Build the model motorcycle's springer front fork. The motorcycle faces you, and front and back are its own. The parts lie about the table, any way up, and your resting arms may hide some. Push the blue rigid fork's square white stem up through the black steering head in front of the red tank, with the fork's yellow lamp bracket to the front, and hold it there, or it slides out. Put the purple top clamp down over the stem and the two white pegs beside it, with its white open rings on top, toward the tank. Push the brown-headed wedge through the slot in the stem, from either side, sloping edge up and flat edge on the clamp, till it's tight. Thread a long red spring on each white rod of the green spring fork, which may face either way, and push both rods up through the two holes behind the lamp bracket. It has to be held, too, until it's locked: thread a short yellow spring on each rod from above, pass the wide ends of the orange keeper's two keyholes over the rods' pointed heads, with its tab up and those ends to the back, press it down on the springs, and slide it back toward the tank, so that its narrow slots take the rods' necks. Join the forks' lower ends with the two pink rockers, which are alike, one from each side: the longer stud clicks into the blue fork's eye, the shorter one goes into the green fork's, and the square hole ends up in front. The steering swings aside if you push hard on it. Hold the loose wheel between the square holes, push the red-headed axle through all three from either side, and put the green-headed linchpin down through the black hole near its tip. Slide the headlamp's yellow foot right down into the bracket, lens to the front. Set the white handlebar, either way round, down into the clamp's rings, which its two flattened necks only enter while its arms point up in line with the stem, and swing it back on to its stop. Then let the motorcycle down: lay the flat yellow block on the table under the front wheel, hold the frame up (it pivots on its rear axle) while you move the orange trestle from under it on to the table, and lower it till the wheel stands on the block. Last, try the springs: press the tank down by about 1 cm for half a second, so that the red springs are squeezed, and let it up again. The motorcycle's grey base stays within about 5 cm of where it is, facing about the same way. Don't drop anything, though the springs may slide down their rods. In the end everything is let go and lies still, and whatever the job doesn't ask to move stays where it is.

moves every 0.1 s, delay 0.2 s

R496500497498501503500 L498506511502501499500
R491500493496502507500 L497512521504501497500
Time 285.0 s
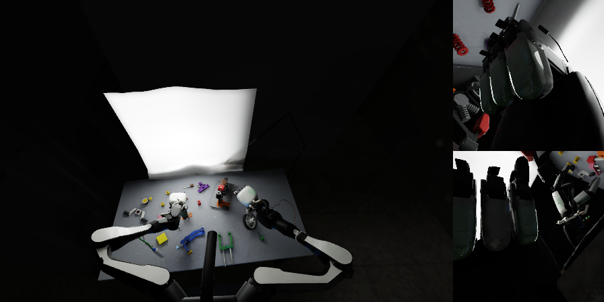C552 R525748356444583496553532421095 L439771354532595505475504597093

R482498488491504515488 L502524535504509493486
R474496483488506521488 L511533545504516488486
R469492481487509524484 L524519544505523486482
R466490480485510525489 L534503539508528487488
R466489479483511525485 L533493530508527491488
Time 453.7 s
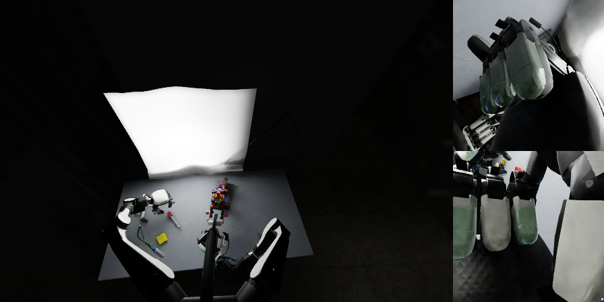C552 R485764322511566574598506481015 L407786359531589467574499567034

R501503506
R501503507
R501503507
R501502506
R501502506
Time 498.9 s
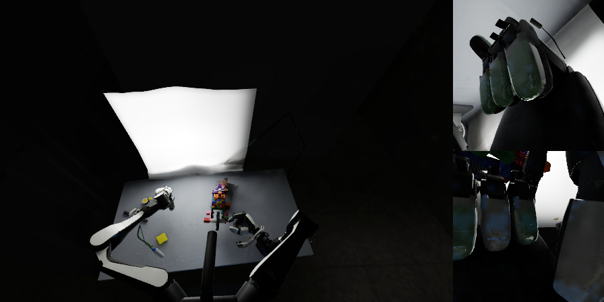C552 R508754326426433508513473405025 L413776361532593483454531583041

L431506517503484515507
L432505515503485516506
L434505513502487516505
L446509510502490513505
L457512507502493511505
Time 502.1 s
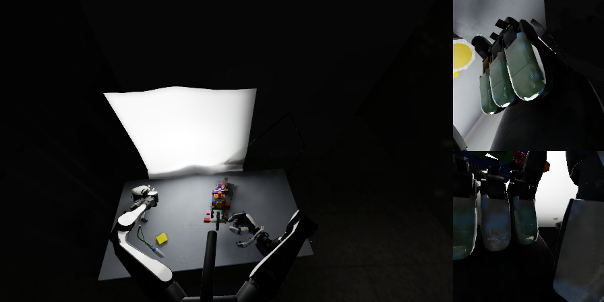C552 R508754326427432508514473405025 L367793374499600499422500562046

L500500501500500500465
L500500501501500500473
L500500501501500500473
L500500500500501500473
hold
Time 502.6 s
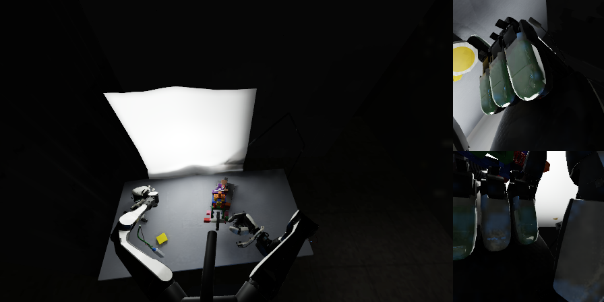C552 R508754326427432508514473405025 L367794374499600500422499562030

hold
hold
hold
L500489500
L500477501
L508458503500508502490
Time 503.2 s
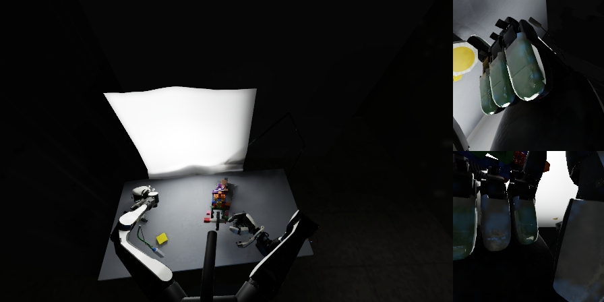C552 R508754326427432508514473405025 L367794374499600499422500563030

L515444502498515504490
L530442500498522504490
L540445498499526504490
L550451495499530506490
L555456494500531507490
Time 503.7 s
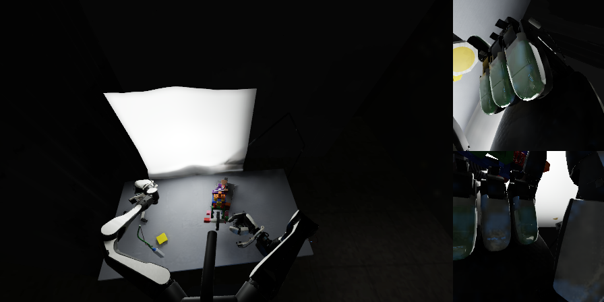C552 R508754326427432508514473405025 L376773375491599495442499581030

L559460492501531508490
L561462492502532508490
L561463491504532510490
L562464490505531510490
L563466488506531511490
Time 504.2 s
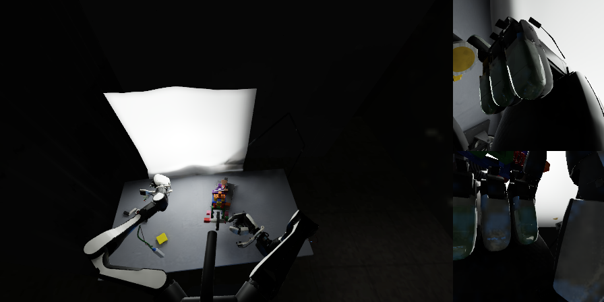C552 R508754326427432508514473405026 L404752372473596503495495600030

L564467487507531511490
L564469485507531513490
L565471485508531513490
L565473484509531512490
L565474482510531512490
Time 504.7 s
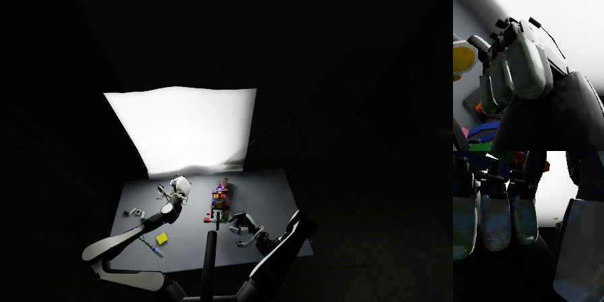C552 R508754326427432508514473405026 L433736367459585532549491587030

L564477481511530512490
L563480481511530512490
L561485482511529512490
L558490483510528511490
L552494487510525510490
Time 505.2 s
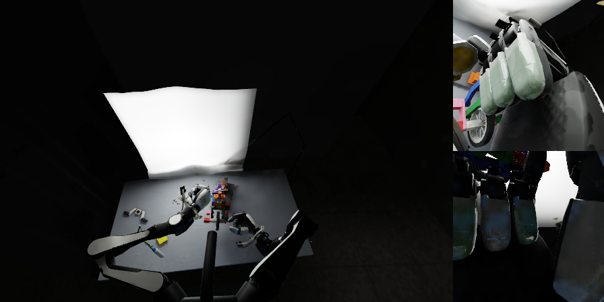C552 R508754326427432508514473405026 L463724359466566567587496549030

L547498491508522508490
L541501495508520507490
L537505499508518505490
L530512502507514505490
L525516505506511505490
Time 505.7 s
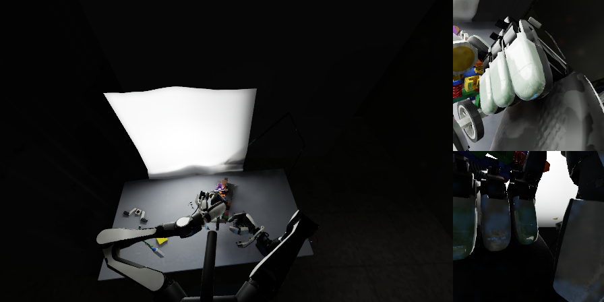C552 R508754326427432508514473405026 L486722353488549587599506510030

L514514503503507503490
L506509501501503501490
L501503501
L499501503
L499500502
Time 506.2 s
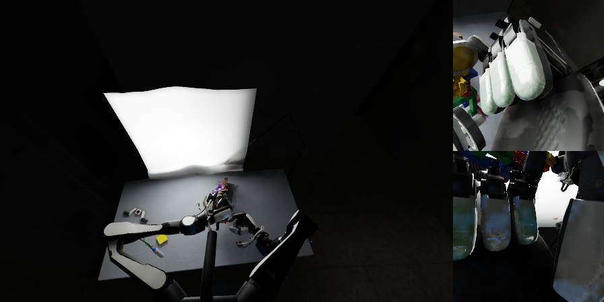C552 R508754326427432508514473405026 L494728354498543590599511497030

L499500502
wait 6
L500502499
L500504499
L500504498
L500504498
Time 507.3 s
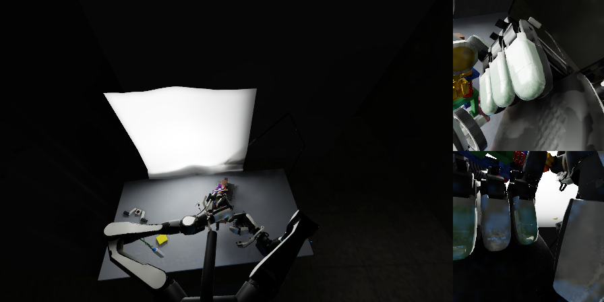C552 R508754326427432508514473405026 L494728354498542590599511497030

L500503498499501500490
L500502498
L500502498
L500502498
L500502498
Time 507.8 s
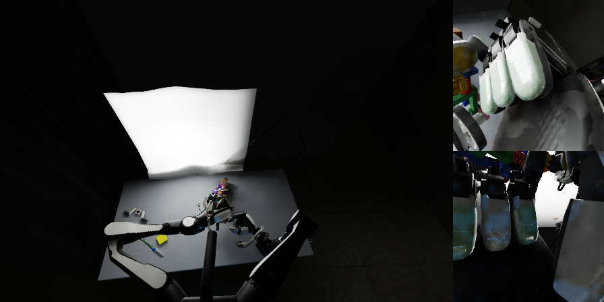C552 R508754326427432508514473405026 L494730353499543590599511496030

L500502498
L500502498
L500502497
L500503497
L500503497
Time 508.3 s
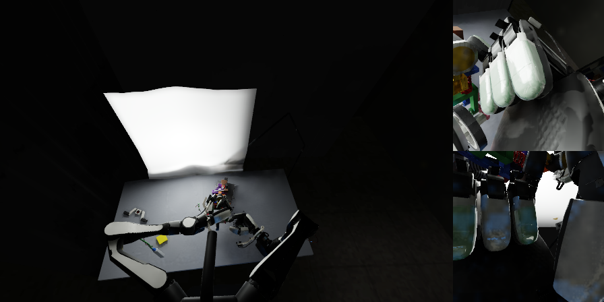C552 R508754326427432508514473405026 L494731353499543590599511496030

L500503497
L500503497
L501503497
L500503497
L500502498
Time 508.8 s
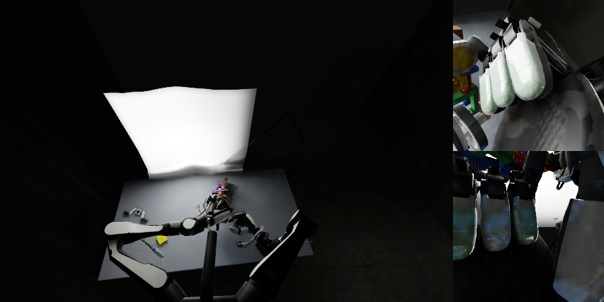C552 R508754326427432508514473405026 L494731353499542591599511496030

hold
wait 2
L500501498
L500502498
L500503497
L501504497
